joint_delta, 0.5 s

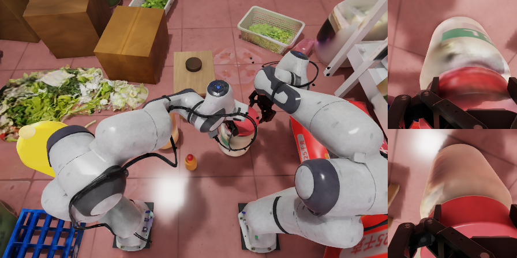R joints 19 -13 -22 -135 9 114 -122, 428 -279 258, -13 24 -96, -91 -41 2, 88. L joints -33 -1 -17 -128 -6 142 19, 372 -154 262, 12 -24 -96, 91 41 1, 88. Camera -83 -12 1107, 46 2 -89, 1 -100 -2

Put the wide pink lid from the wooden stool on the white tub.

R453384533374506588729501 L525553517562406443851500
